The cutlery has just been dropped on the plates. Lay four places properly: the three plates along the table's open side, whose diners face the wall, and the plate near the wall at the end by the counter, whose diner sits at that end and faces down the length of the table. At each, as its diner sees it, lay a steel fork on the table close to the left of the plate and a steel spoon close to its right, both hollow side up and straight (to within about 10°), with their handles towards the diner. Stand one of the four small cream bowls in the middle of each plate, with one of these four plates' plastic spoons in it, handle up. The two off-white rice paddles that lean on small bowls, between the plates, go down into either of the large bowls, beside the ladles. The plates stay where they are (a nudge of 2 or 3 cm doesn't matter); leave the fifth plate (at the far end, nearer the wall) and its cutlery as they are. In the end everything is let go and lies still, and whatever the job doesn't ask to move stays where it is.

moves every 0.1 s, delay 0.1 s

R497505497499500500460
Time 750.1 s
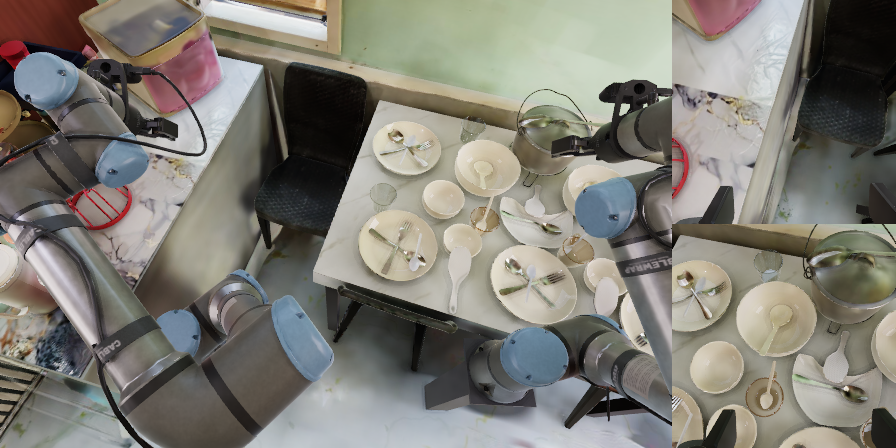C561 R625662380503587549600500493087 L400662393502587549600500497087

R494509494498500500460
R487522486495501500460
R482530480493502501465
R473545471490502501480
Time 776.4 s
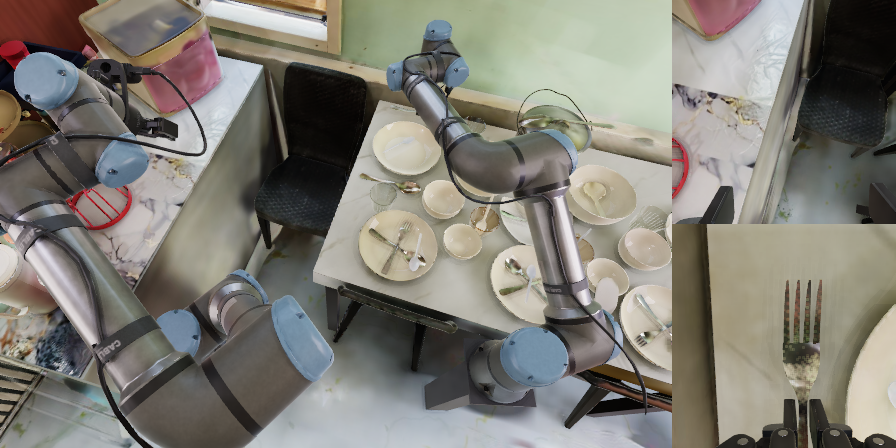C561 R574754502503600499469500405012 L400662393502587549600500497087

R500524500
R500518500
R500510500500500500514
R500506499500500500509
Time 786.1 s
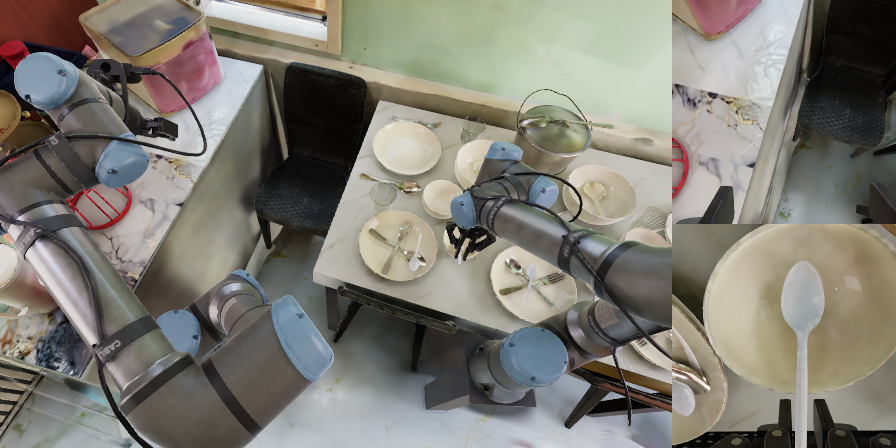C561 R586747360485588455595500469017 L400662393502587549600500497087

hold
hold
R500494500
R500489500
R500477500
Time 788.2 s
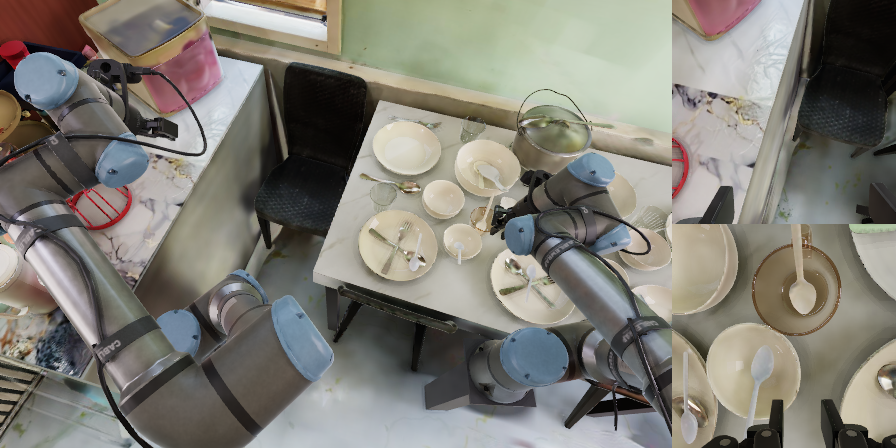C561 R608731370477597507592524470028 L400662393502587549600500497087

R499505500
R498509500
R495521501
R493530502
R491541503
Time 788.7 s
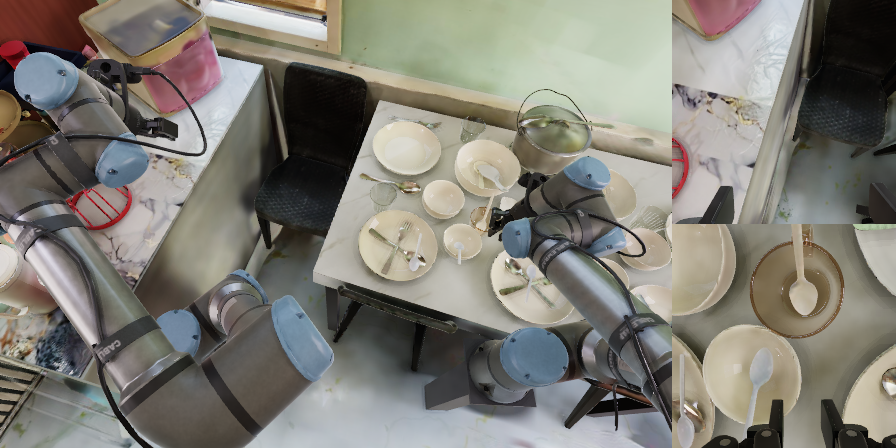C561 R607737370477597507592524470028 L400662393502587549600500497087

R490544503
R492539503
R493531502
R496519501
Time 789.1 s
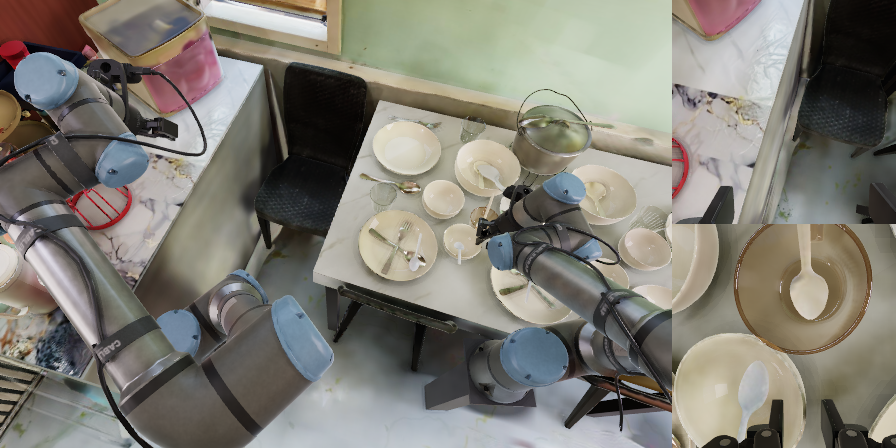C561 R604751371477597507592524470028 L400662393502587549600500497087

R497514500
R499506500500500499472
R500503500500500499472
R500499500500500500473
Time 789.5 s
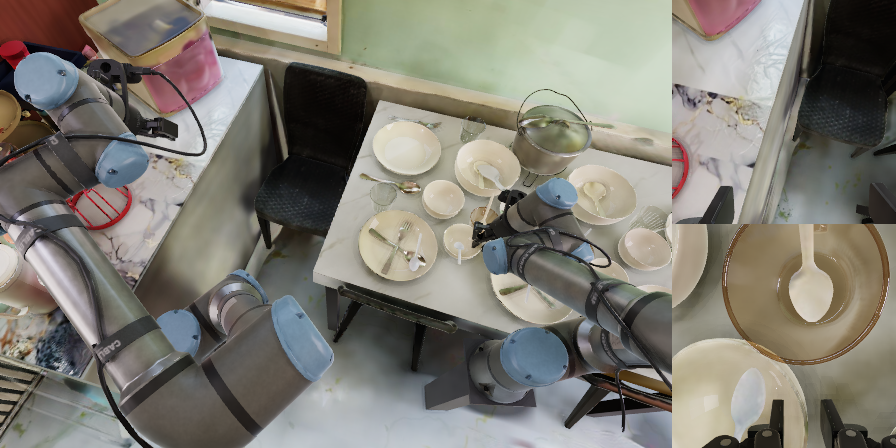C561 R603754371478597507592523470012 L400662393502587549600500497087

R500500500500500500489
hold
hold
hold
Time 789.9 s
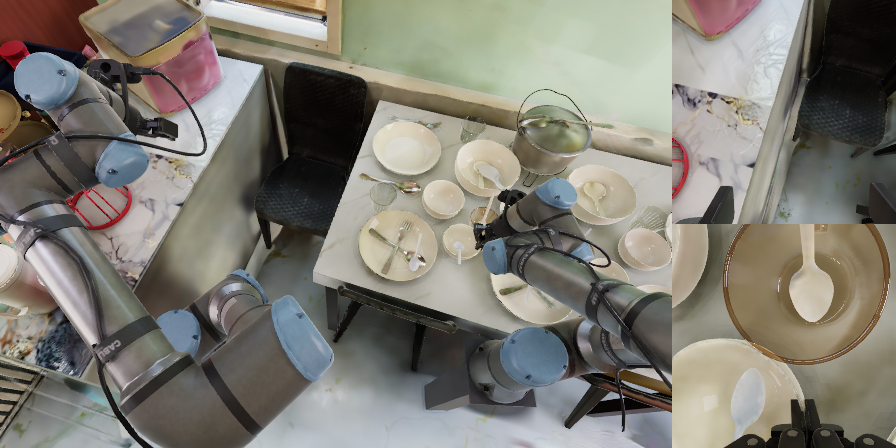C561 R603754371478597507592523470003 L400662393502587549600500497087

hold
R500495500
R500490500
R500476500
R500467501
R499452502
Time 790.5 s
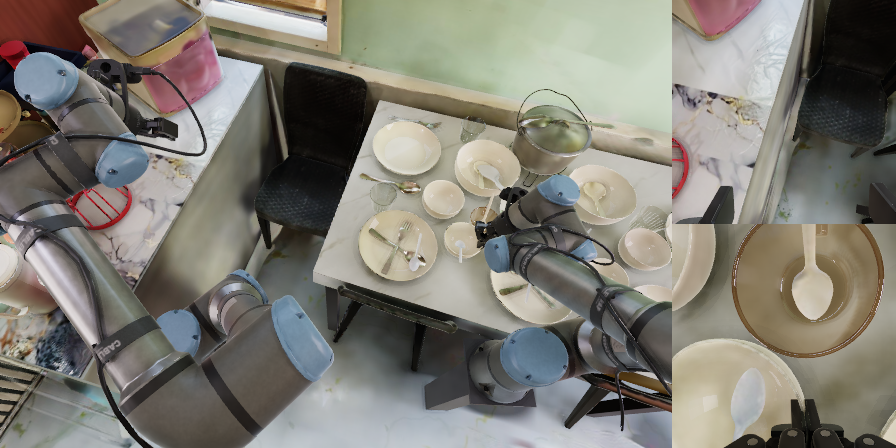C561 R603747371478597507592523470003 L400662393502587549600500497087

R499445502
R495450513
R492462523
R484481544
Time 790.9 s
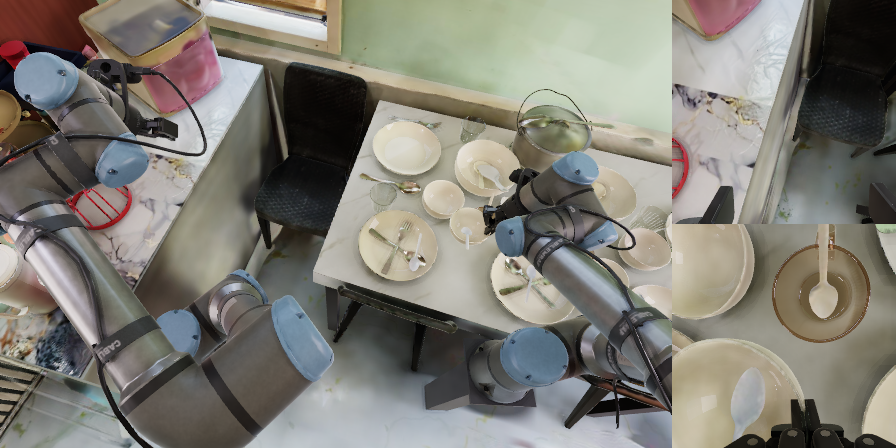C561 R602731375478597507592523470003 L400662393502587549600500497087

R479491556
R474500570
R472500575
R471500578
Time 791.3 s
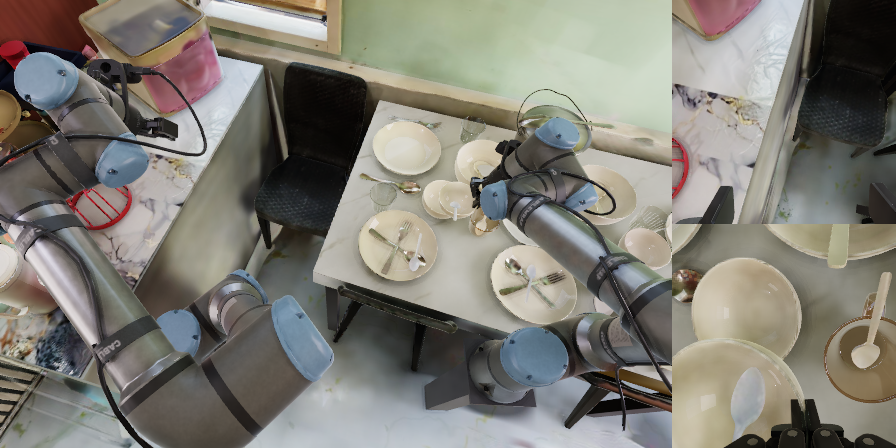C561 R594728398478597507592523470003 L400662393502587549600500497087

R471500578
R471500578
R471500578
R471500578
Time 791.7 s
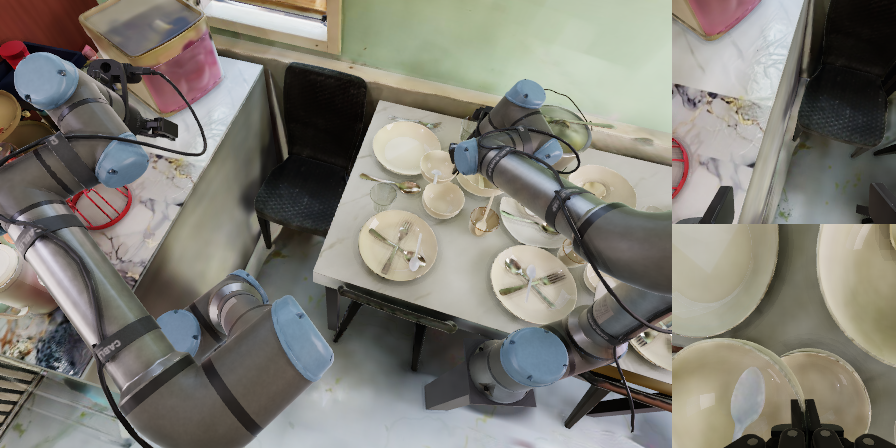C561 R584728427478597507592523470003 L400662393502587549600500497087

R472501577
R473501574
R474502569
R480510552
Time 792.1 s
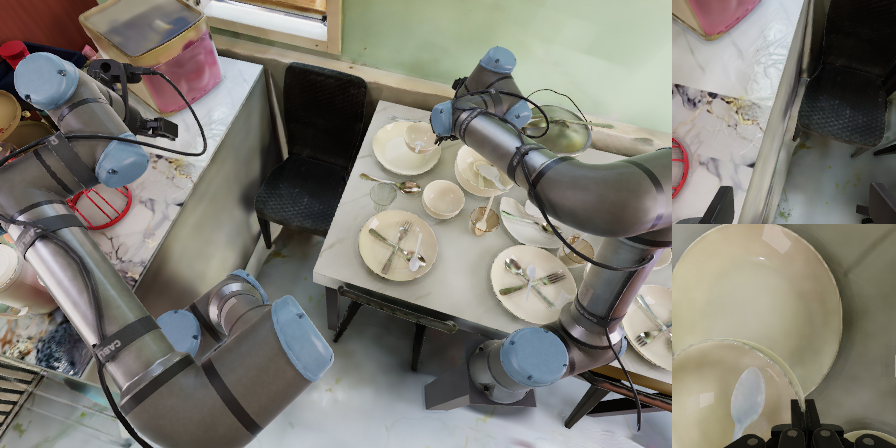C561 R575728454478597507592523470003 L400662393502587549600500497087

R486519538
R494521518
R497515510
R500508501
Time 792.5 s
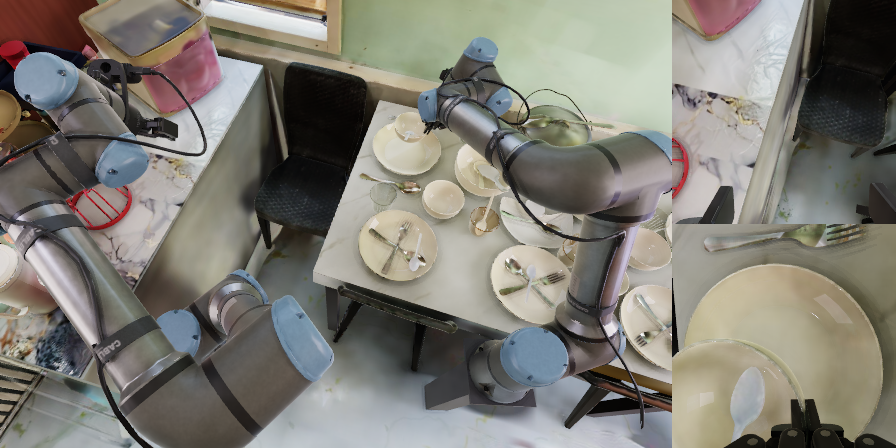C561 R572734464478597507592523470003 L400662393502587549600500497087

R500504500
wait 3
R500506500
R500511500
R500525500
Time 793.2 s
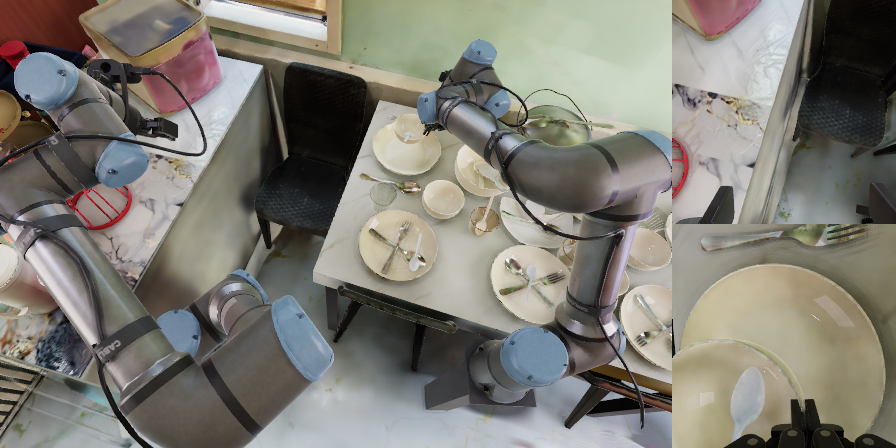C561 R572736464478597507592523470003 L400662393502587549600500497087

R500536500
R500539499
R500534499
R500523499
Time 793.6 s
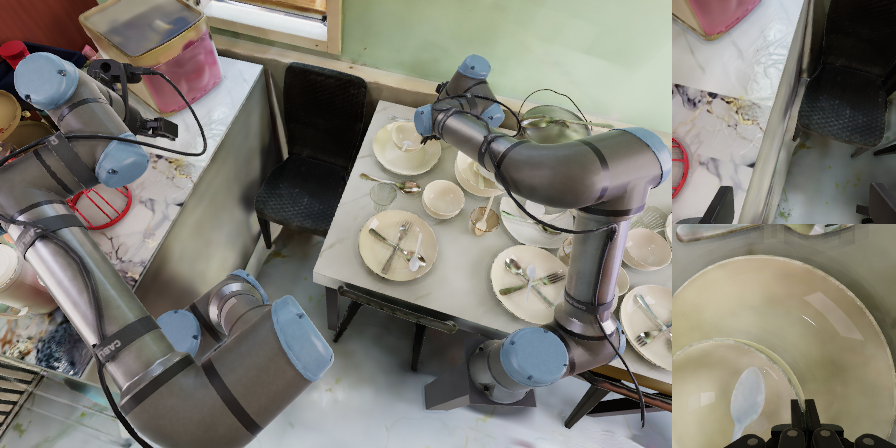C561 R572748464478597507592523470003 L400662393502587549600500497087

R500517500
R500507500500500500521
R500503500500500500521
R500500500500500500521
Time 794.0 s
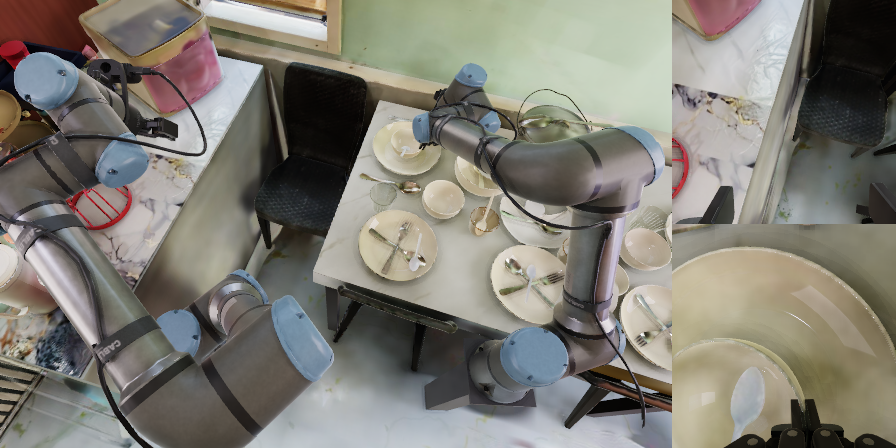C561 R572752464478597507592523470015 L400662393502587549600500497087

R500500500500500500509
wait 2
R500495500
R500489500
R500473499498500500509
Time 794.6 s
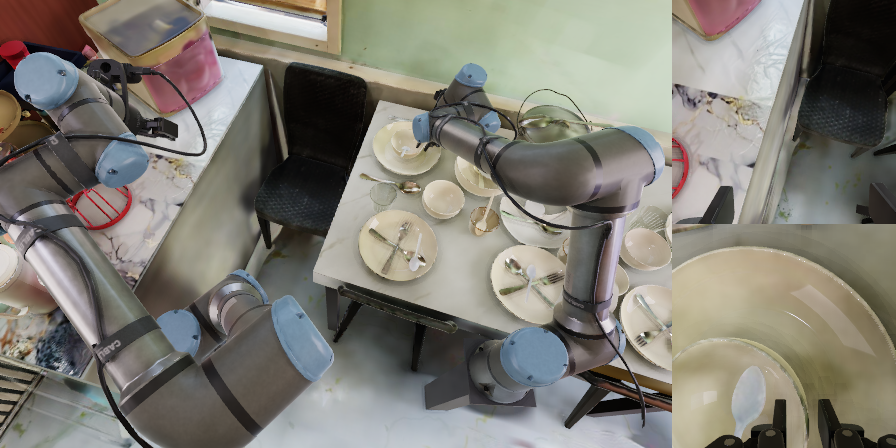C561 R572752464478597507592523470024 L400662393502587549600500497087

R499460498497501500509
R495458484494501500500
R492464470491502500495
R485478447489502500495
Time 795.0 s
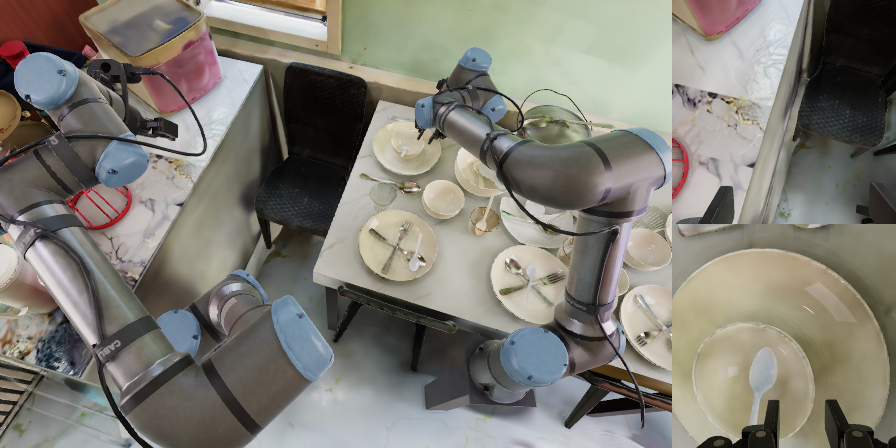C561 R570739459478598500592521467033 L400662393502587549600500497087

R481487433488503500495
R477495421488503500500
R477496420487503500500
R477498418486502500500
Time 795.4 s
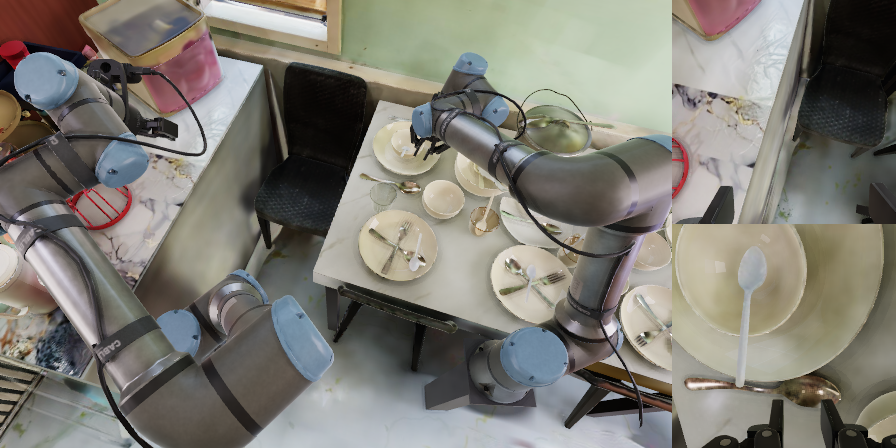C561 R562736433478597486591515461028 L400662393502587549600500497087

R477498418486502500500
R477498418487502500500
R477498419487503499500
R478500422488503499500
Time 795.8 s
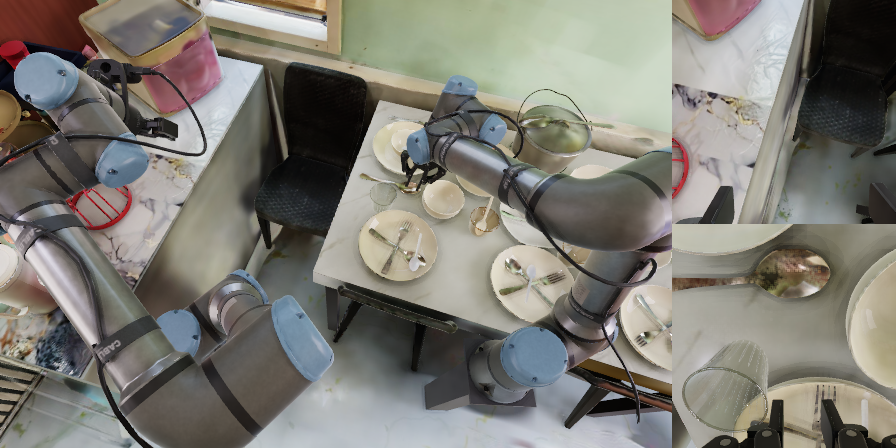C561 R554736404477593470590508456028 L400662393502587549600500497087

R479501424488502500500
R483504437490502500500
R487506449491502500500
R493507469494501500500
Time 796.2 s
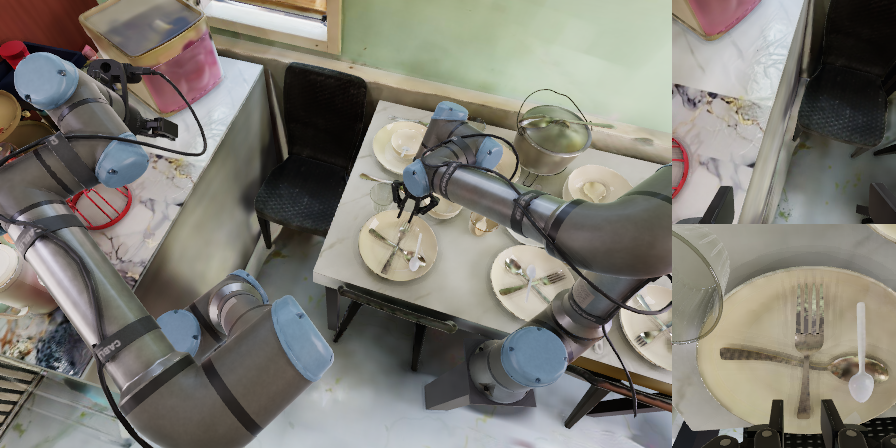C561 R547737381477588459588501453028 L400662393502587549600500497087

R496505480496501500500
R498501493
R499500496
hold
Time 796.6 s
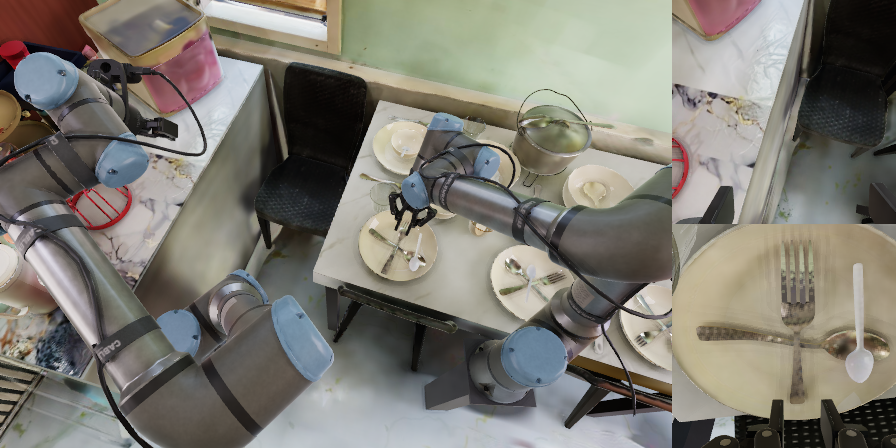C561 R546739376477587456588499452028 L400662393502587549600500497087

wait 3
R498503497
R497507495
R494518487500499501500
R491527482
